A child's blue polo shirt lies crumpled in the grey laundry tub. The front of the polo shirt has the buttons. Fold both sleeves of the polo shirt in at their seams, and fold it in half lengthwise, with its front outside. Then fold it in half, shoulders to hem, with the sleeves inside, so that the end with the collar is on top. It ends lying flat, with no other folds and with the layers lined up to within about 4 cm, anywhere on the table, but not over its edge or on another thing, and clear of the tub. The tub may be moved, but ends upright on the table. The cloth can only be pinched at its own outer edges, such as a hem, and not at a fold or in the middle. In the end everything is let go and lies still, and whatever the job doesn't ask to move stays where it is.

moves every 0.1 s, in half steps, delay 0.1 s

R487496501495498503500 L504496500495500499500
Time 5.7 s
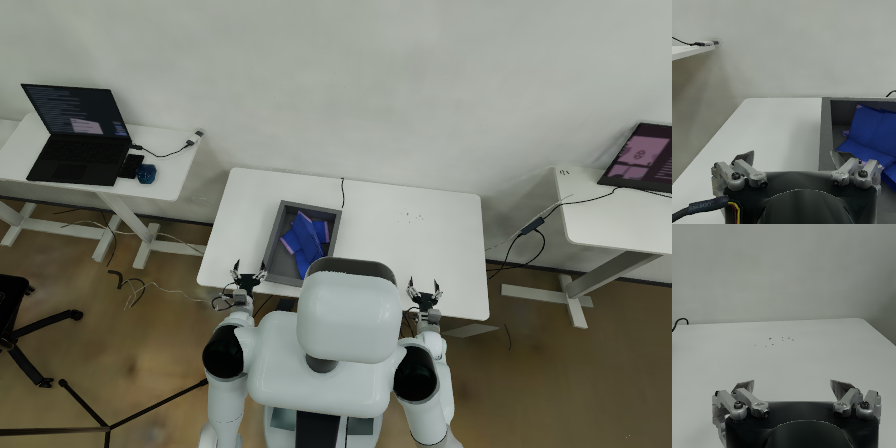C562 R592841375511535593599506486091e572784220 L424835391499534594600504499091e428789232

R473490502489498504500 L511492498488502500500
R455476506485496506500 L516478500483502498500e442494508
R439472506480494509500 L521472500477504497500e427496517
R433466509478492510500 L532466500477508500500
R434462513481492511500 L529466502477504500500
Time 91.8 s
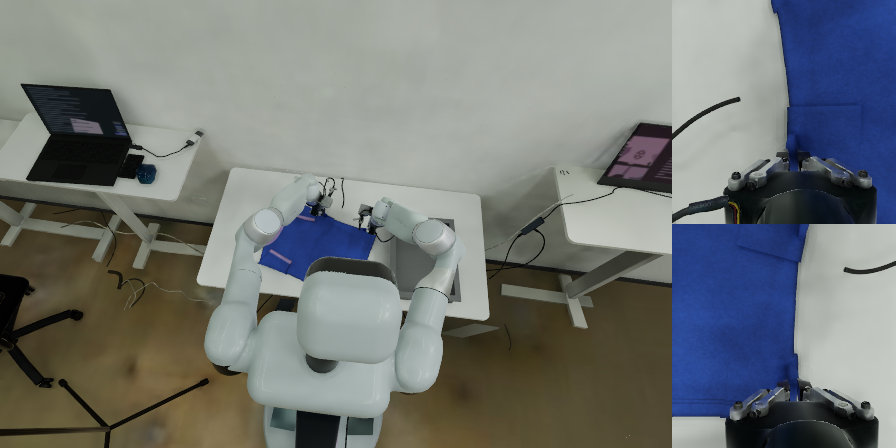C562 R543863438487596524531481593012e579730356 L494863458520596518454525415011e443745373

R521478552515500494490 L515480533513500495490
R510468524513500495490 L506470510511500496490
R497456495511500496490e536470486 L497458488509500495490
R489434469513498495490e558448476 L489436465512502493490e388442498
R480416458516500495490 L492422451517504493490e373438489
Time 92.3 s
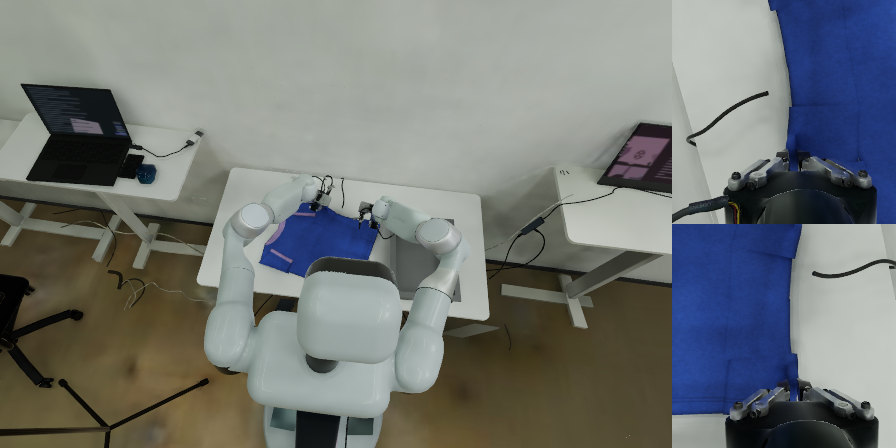C562 R546855443493593536530468590012e582726355 L493854463524592530457538418011e433738374

R476408451517498497490 L500414437516504488490
R474410448519498496490 L504416432516506488490
R476420440519500493490e532438472 L492428426517504490490
R469430432519498493490e522444478 L485436423520504491490
R473450430517498493490 L485456419518504492490
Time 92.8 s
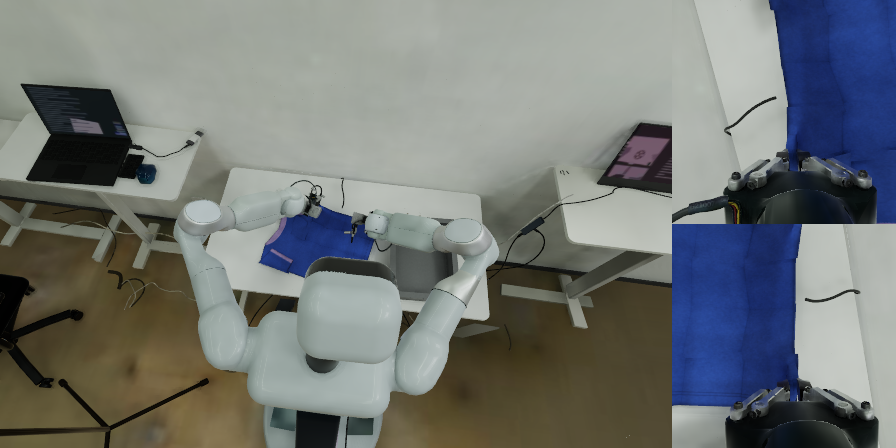C562 R540834431499586552528451582012e594712348 L488834450531583546460555427011e404725367

R476466431515498494490 L487468422516502491490
R476476440514498496490e496480498 L490478432512502493490e436510459
R474482439513498495490e482476508 L486484432512502493490e440516456
R473486435514498492490 L484490428514502492490
R471494434510498494490 L482498429510502494490
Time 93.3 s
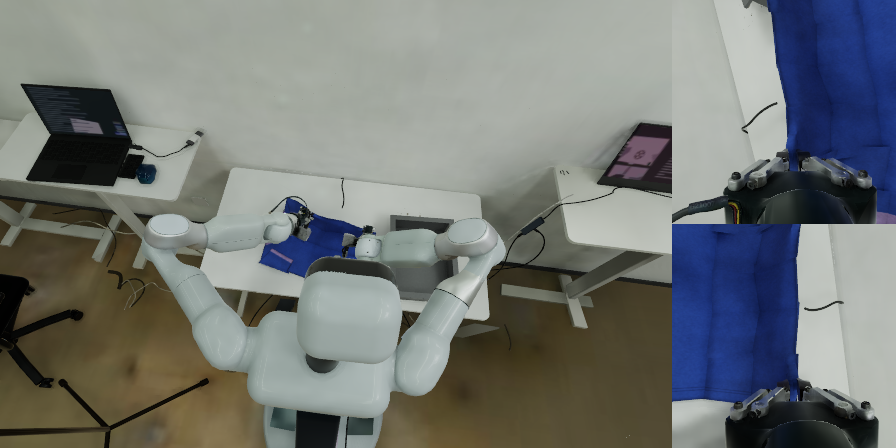C562 R535826416504576564524437573012e594707347 L483825434536572559464569437011e386725356

R470506429505498497490e473504518 L482506429506502494490
R470510429505498497490e466508522 L479508429507502496490
R473512435505496497490 L478512432505500497490
R472522433503496498490 L483520431
R473528430e450524529 L480526431501502497490
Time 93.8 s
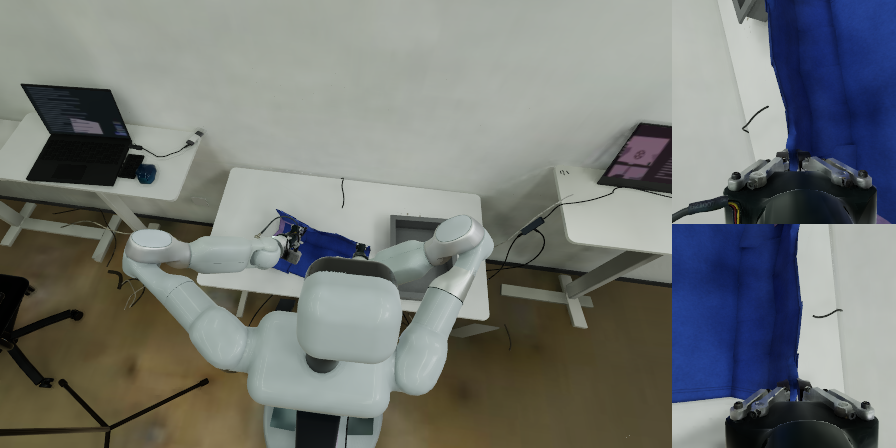C562 R529826401506570571522430568012e588710351 L477826419539566564466575444011e376727346

R472530436500500500490e438512532 L480528438502502499490
R476534447 L480540442
R477548444 L484546445e487530478
R482550446e448536521 L481548448e488530479
R484558454e445538521 L485554458
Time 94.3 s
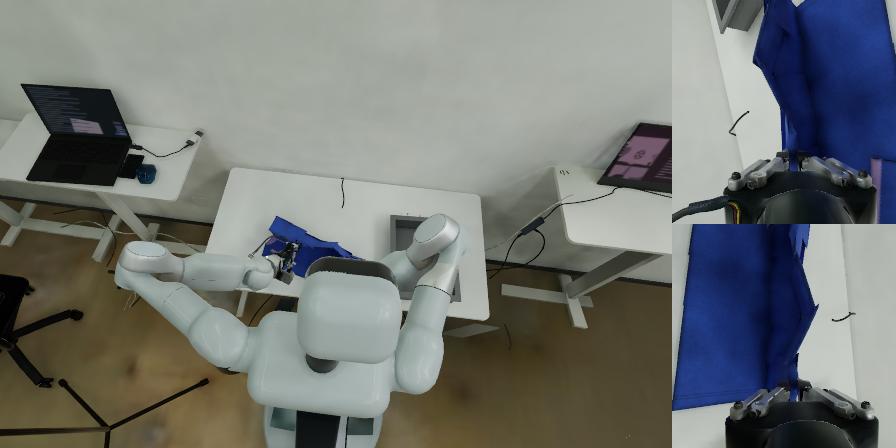C562 R523834387507569572522429567012e577720357 L472834405540565565466576445011e372732340

R484560465 L488560463
R489560465 L486562464
R492554470 L490554471
R493550476 L491550477
R496530486497500499514 L494532485498500501514
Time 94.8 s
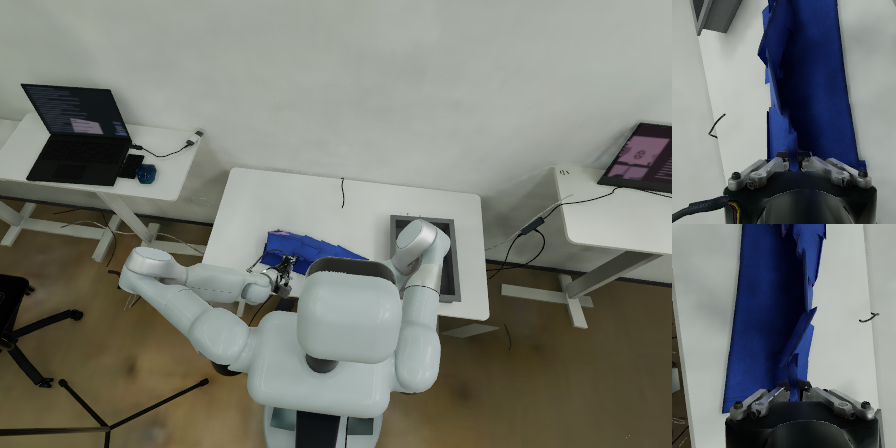C562 R520847380506569572521429567011e568731360 L469847397540565565466576445011e372738339

R502514492497500499507 L498514492497500499508
R504504495e508506498 L503502498499500498505e497508495
hold
L497502499
L497502499
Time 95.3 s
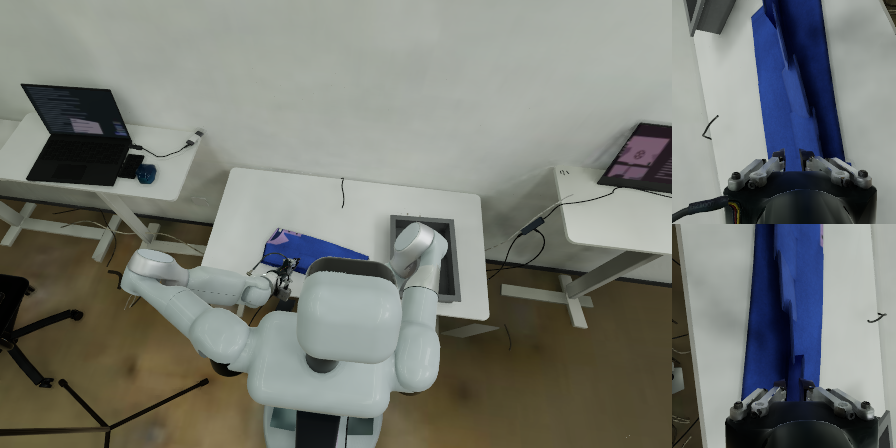C562 R519850378506570571521430568018e568735360 L469850396541565564467576444018e372741339

R501500502500500500517 L497502499500500500517
R501500502500500500517 L497502499500500500517
R501500502500500500511 L499502498500500500512
hold
hold
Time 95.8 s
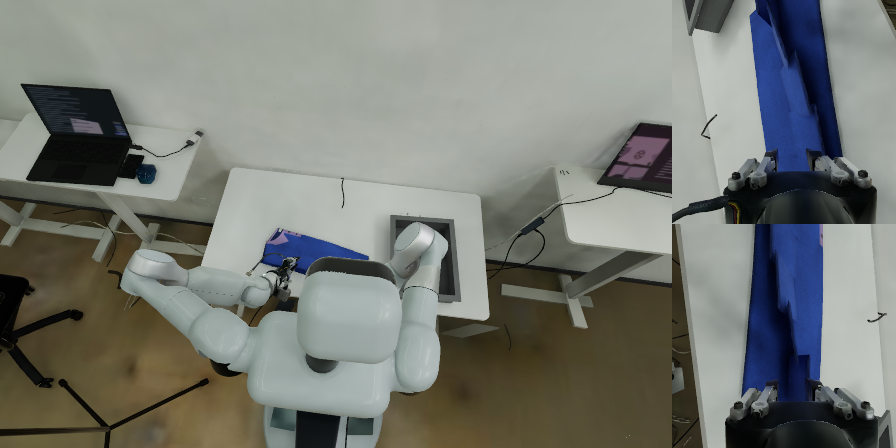C562 R519850378506570571521430568034e568734360 L469850396540565564467576444035e372740339

hold
hold
R500484488495500503500 L498482489495500503500
R498466476489500504500 L496466477489500504500
R495444473480500509500 L501438474479500508500
R494430478475500512500 L502426476472500512500
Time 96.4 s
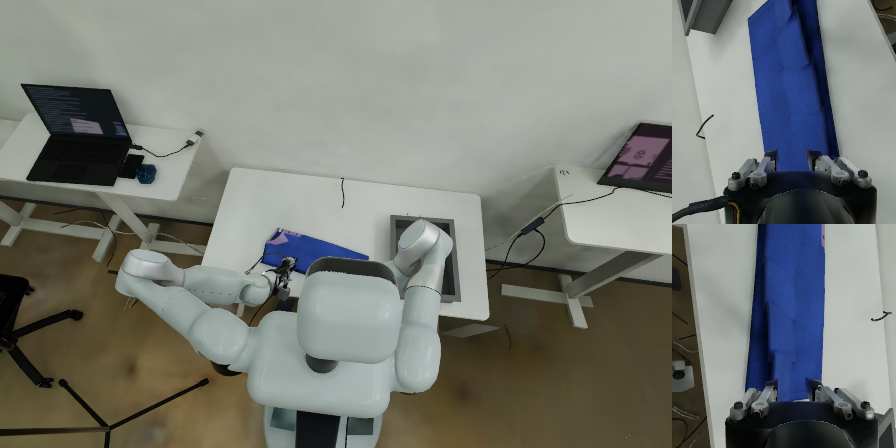C562 R519847374504575566523435573034e571728359 L467847392537571559464570439035e370736337

R508424502475500512500 L506422503474498506500
R517430518475500512500e552352458 L500436521474494504500
R544440532483500507500e542362450 L487456538479486500500
R563450537490496503500 L480474544484480496500
R552472521494500501500 L483490531491486496500e497502495
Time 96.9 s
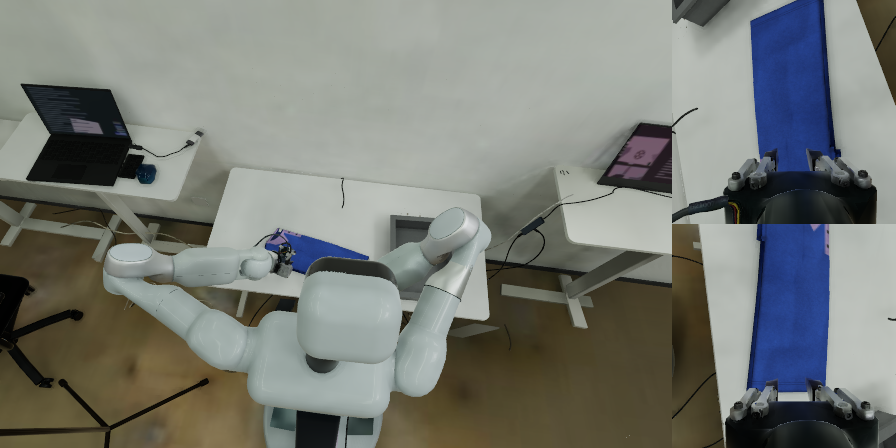C562 R523833374495589546526457586034e584698350 L465834394531586542467551421035e368725335

R557480518496502500500e509434464 L480496530494484497500
R563488512492496502500e505428460 L477506528489480493500
R574482524496496498500 L474504534490480492500
R576482523497498499500 L471506533490478494500
R574484519495496503500 L472506531489476493500
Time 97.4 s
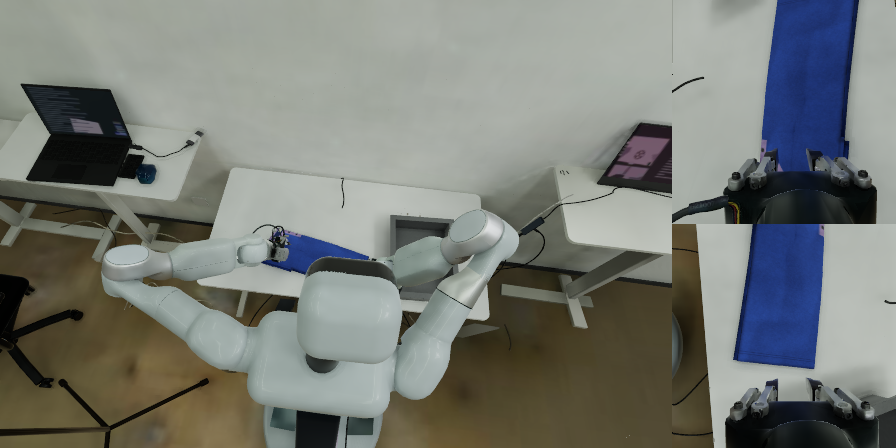C562 R537828377492591540523463590034e590683339 L460833402529587539483545412035e367726334

R573486518494498501500e522462455 L474504531491478493500
R573484522496500500500e518468459 L473504532491478493500
R572482520496498500500 L472506535490478494500
R570484521496498500500 L471506533490478494500
R569484520494498501500 L474506531490478494500
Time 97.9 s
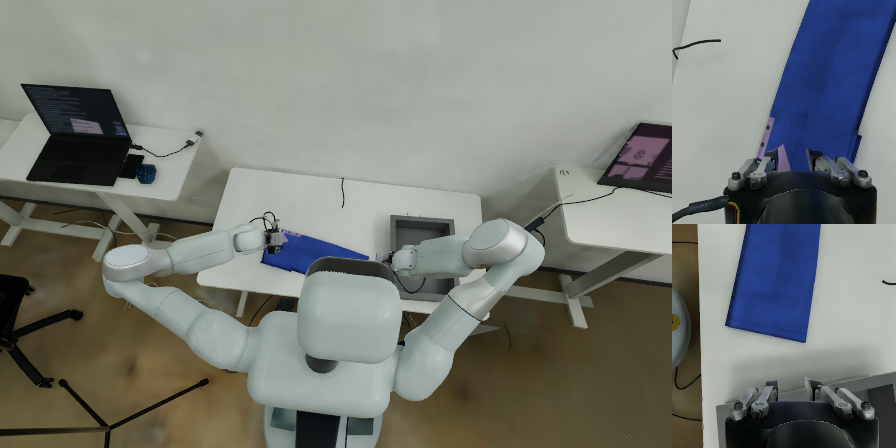C562 R554825381489594534520469593034e596675328 L453835409527589536505536407035e367727335

R572484520495498503500 L473506532490478494500e507492512
R570484521497498502500e526494466 L477504532491480493500e508490514
R571486519496498500500 L472502535493478495500
R571486519495496503500 L472506535490476494500
R568486518494496501500 L475504533493478495500
